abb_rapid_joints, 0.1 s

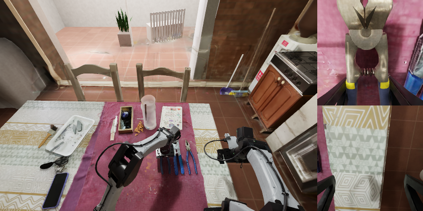R joints -16 71 55 -63 -3 -16, 230 -341 127, 22 0 -98, -1 -100 0, 98. L joints -45 127 98 -62 0 -46, 298 -11 24, -1 1 -100, 3 -100 -1, 54. Camera -47 29 855, 68 -2 -73, -4 -100 -1
T_ROB_R: MoveAbsJ [-16.4,70.6,55.4,-62.5,-3.4,-15.6], vmax, fine, tool0;
T_ROB_R: g_MoveTo 97.7;
T_ROB_L: MoveAbsJ [-44.7,126.6,97.8,-61.8,0.3,-46.1], vmax, fine, tool0;
T_ROB_L: g_MoveTo 53.7;

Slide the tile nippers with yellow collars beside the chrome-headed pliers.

T_ROB_R: MoveAbsJ [-17.5,71.0,59.7,-65.9,-4.2,-17.1], vmax, fine, tool0;
T_ROB_R: g_MoveTo 98.0;
T_ROB_L: MoveAbsJ [-45.1,127.3,97.2,-61.1,0.2,-45.3], vmax, fine, tool0;
T_ROB_L: g_MoveTo 13.2;
